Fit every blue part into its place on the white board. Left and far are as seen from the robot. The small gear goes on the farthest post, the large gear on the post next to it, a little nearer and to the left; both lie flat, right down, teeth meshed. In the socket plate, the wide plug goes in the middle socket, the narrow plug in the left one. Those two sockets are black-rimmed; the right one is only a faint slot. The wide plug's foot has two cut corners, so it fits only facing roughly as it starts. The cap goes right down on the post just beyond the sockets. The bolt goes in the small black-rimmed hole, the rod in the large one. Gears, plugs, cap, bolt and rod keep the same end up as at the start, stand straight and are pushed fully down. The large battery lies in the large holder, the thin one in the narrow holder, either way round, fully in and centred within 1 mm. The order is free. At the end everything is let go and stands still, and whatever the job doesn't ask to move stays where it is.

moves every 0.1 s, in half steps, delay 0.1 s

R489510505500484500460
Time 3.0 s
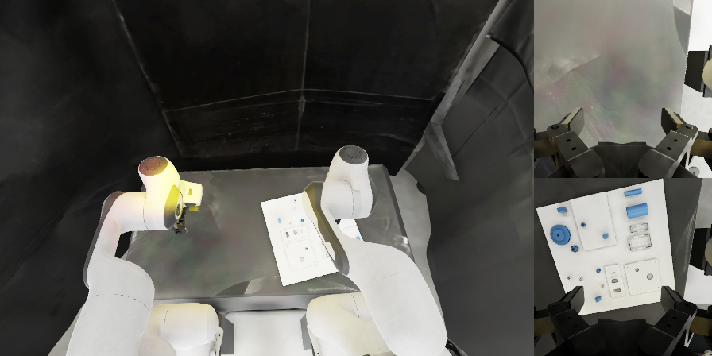C559 R550730355498600502505502400085e559647236 L427729347498600501503501400085e433648228

R478518512500470500460
R451544524500446500460
R429570538500430498460
R410598548498420498475
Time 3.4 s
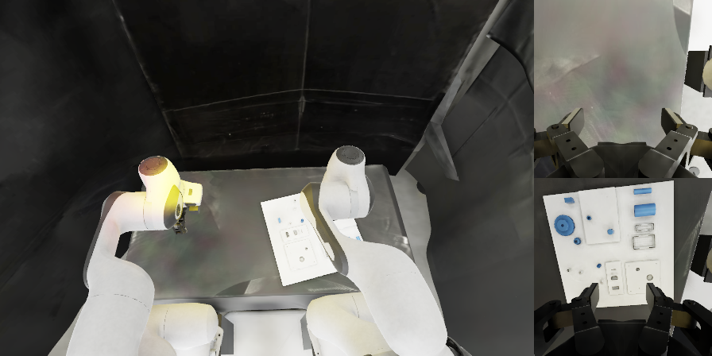C559 R546731356498600503520504402049e560646238 L427729347498600501503501400085e433648228

R399614552494414497483
R399624554494414497500
R401626557495412495500
R405628557495414495500
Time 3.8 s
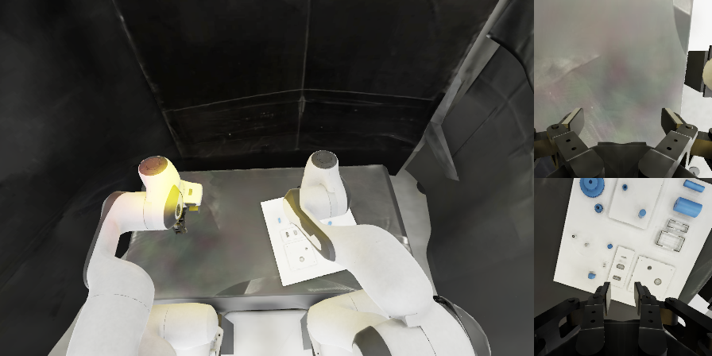C559 R530747363498600503562504422028e560641254 L427729347498600501503501400085e433648228

R406626559495412495500
R413630558495412495500
R417634559497412496500
R427642552497414496500
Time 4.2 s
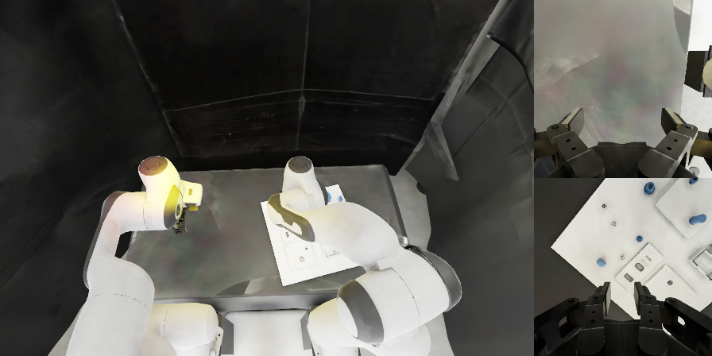C559 R516764370498600502590503456028e554640275 L427729347498600501503501400085e433648228

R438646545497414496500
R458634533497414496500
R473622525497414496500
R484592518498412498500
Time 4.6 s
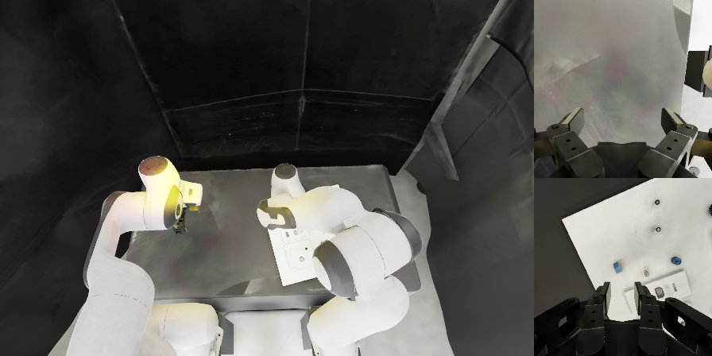C559 R509783374499600500600501498028e546643293 L427729347498600501503501400085e433648228

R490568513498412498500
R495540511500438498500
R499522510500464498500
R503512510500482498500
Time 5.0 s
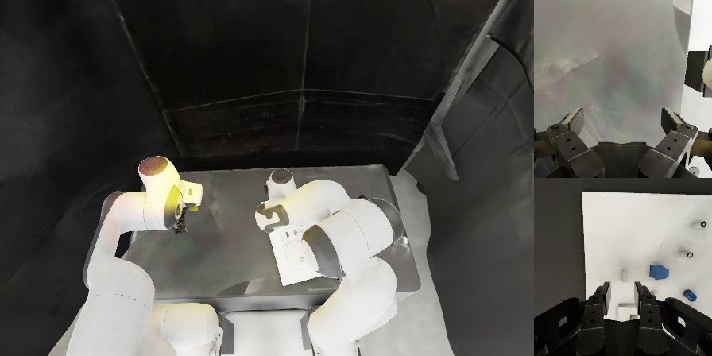C559 R508791375499600499596501529028e542646301 L427729347498600501503501400085e433648228

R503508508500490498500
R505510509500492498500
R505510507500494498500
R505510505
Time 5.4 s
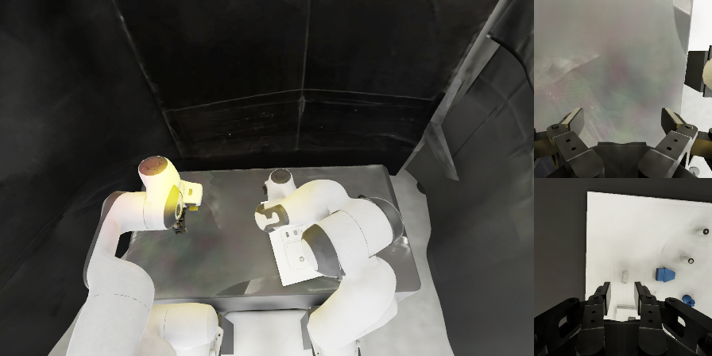C559 R508791375500600500594500534028e542646302 L427729347498600501503501400085e433648228

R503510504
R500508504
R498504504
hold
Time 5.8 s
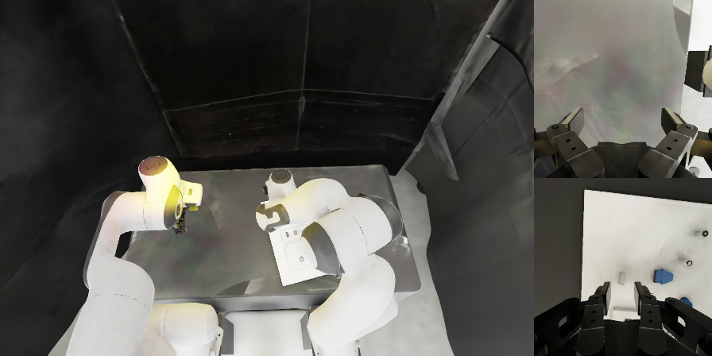C559 R508792376500600499594500535028e542646303 L427729347498600501503501400085e433648228

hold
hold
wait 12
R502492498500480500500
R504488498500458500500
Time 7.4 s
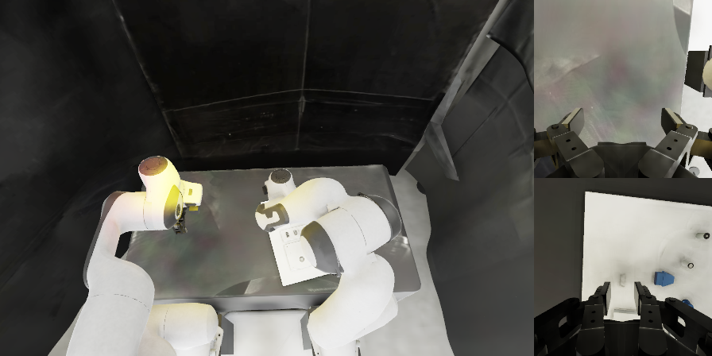C559 R508792376500600500593500536028e542647303 L427729347498600501503501400085e433648228

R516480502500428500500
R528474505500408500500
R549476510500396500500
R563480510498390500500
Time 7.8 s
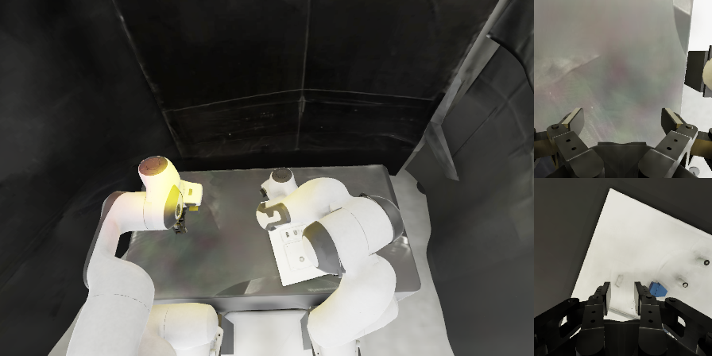C559 R509790378500600501575500566028e543646303 L427729347498600501503501400085e433648228

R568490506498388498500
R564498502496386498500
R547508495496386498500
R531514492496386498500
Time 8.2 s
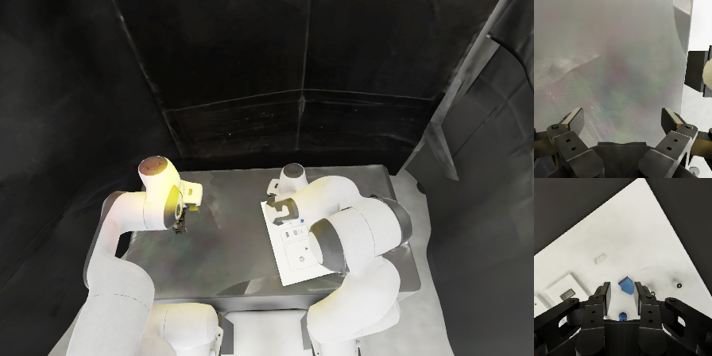C559 R520789381499600501520499598028e547646303 L427729347498600501503501400085e433648228

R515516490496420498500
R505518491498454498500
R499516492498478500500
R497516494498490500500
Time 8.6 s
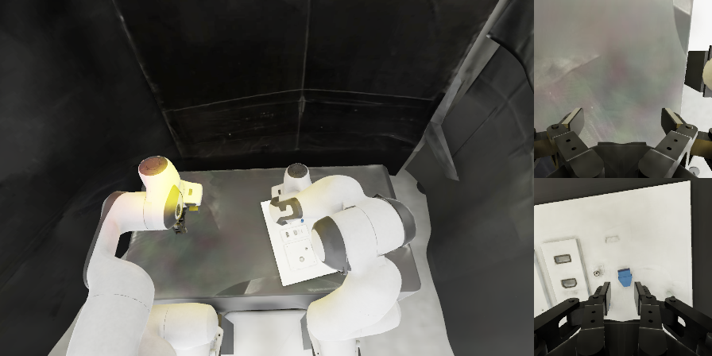C559 R522790380501600500487500599028e548646303 L427729347498600501503501400085e433648228

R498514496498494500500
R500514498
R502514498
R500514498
